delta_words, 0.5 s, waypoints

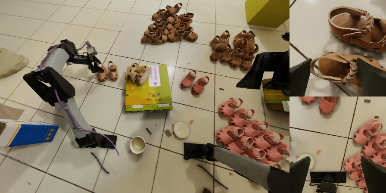R 377 302 152, 6 87 49, 100 -2 -8, 87. L -361 543 458, 69 62 37, 41 8 -91, 77. Camera 612, -4 94 34, 100 4 0

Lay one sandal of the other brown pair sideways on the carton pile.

R right 0 L right 27 up 103 near 50 tipnear 9 ccw 4 tipleft 17 close 7
